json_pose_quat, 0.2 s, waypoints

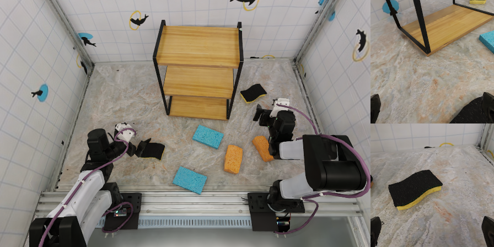R 372 -330 99, 94 -10 -32, -12 -99 -4, 96. L 255 215 108, 72 -57 -39, -65 -75 -12, 96. Camera -121 2 845, 49 4 -87, 0 -100 -4
{"right": {"position": [0.372, -0.330, 0.099], "rotation": [0.019, 0.810, -0.060, 0.582], "gripper": 0.096}, "left": {"position": [0.255, 0.215, 0.108], "rotation": [0.148, 0.767, -0.323, 0.534], "gripper": 0.096}}

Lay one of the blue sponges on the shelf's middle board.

{"left": {"position": [0.203, 0.163, 0.114], "rotation": [0.253, 0.694, -0.482, 0.471]}}
